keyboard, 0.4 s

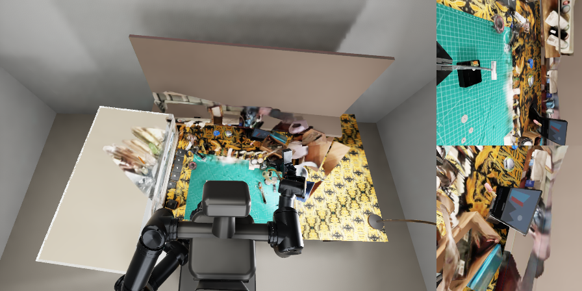R 357 1248 497, -22 58 78, 97 2 25, 107. L -77 1305 216, 21 43 88, 97 0 -23, 2. Camera 1405, 1 91 41, 100 -1 0

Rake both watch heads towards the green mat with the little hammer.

L> a16 r78 w56 i1 q1 x2
